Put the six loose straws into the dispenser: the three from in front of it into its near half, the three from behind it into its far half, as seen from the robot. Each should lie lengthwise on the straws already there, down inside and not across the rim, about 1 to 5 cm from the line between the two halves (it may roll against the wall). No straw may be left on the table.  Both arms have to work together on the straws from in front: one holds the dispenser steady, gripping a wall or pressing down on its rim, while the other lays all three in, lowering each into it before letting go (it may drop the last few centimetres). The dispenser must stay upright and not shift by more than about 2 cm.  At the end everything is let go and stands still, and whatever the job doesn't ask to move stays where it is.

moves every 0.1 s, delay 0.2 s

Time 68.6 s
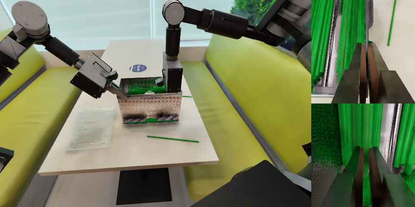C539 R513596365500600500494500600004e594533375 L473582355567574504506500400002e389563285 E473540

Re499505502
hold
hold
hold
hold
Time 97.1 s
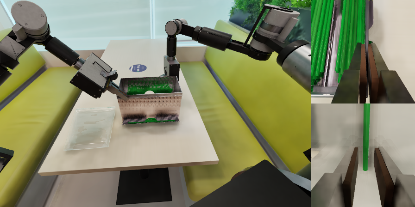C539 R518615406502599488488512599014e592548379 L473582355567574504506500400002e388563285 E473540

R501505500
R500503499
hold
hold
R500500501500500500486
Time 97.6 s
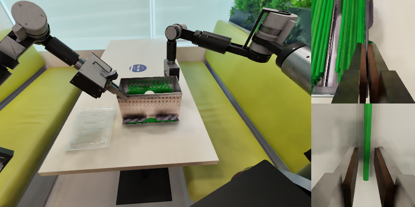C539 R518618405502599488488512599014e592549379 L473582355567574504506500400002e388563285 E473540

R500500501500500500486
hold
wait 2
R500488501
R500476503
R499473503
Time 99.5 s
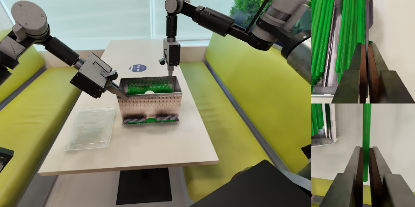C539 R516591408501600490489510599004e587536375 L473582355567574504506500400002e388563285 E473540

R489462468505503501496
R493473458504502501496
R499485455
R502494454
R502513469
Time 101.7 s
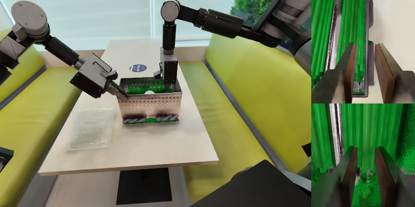C539 R511591379500600500494500600014e592532375 L473582355567574504506500400027e387561285 E473540

R501447499 L479476499e487476496
R504447498 L477473499e487472495
R517457496 L475472499
R529467493 L477473499
R537477492 L479475499
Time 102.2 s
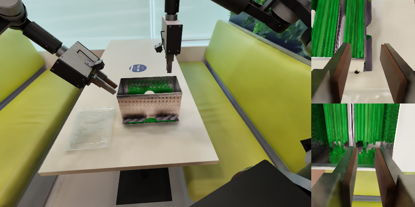C539 R514564378500600500493500600014e593520370 L462570354567574504506501400026e382553284 E473540

R540485492 L482478499
R541488492 L490488500
R540488491 L498497500
R536489492
R530491494 Le499492498
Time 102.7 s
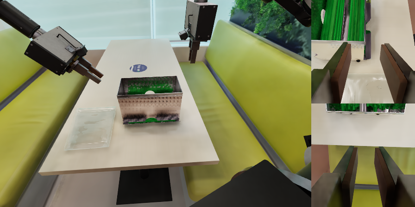C540 R534554375500600500492500600014e608515370 L456560355567574505507501400026e382545282 E473540

R517495497 Le499491498
R504498499
R500500499
hold
hold
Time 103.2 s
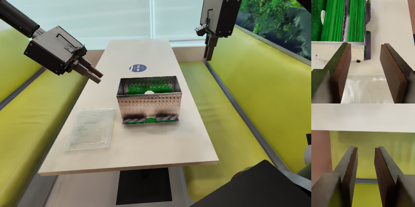C539 R543553371500600500494500600014e617516366 L455562354567574505506501400026e379546282 E473540

hold
hold
hold
hold
hold
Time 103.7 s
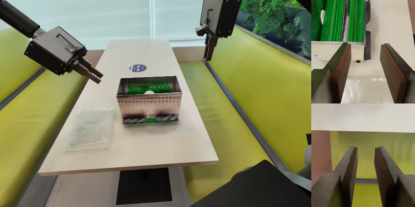C539 R543553371500600500494500600014e617516366 L455562354567574504506501400026e379545282 E473540

hold
hold
hold
hold
hold
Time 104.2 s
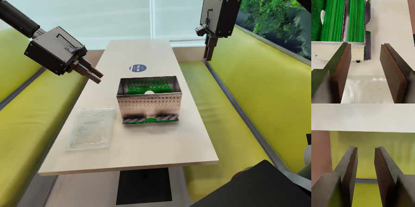C539 R543553371500600500494500600014e617516366 L455562354567574504506501400026e379545282 E473540

hold
hold
hold
hold
hold
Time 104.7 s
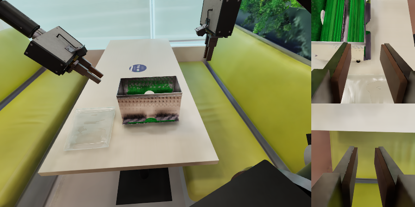C539 R543553371500600500494500600014e617516366 L455562354567574504506501400026e379545282 E473540

done
